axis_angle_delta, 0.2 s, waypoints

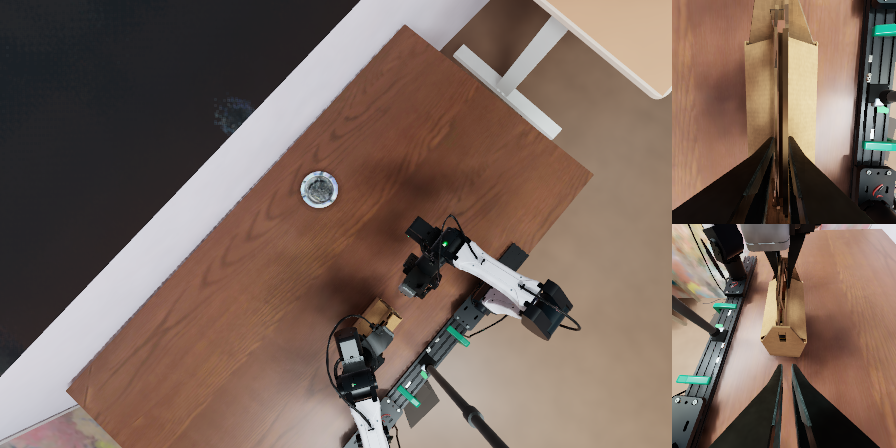R 207 -108 175, -7 78 -62, 100 7 -2, 11. L 193 66 148, 1 -36 -93, -100 0 -1, 14. Camera 358 -5 1345, 10 -9 -99, -75 -66 -1

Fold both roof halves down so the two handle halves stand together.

right position: 0.0 0.0 0.0; gripper: 1.0
left position: 0.0 0.3 -1.6; rotation: 0.89 0.39 0.23 2.1; gripper: 1.2
